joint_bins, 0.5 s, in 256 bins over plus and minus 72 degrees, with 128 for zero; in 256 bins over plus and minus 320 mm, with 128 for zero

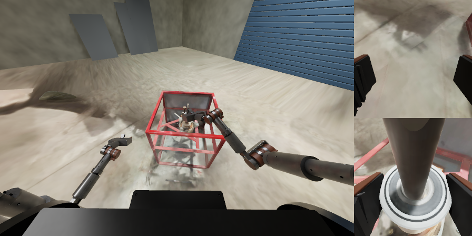R joints -57 84 67 -88 6 61 17, 769 -84 466, 76 31 -57, 38 -93 0, 52. L joints -82 -91 91 -100 15 45 -20, 668 468 265, 75 3 -66, 2 -100 -2, 72. Torso joints 70. Base. Camera 154 0 1030, 71 1 -70, 1 -100 0

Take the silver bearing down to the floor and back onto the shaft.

131 128 129 125 129 133 128 38 128 128 128 128 128 128 128 255 128 128 128 128
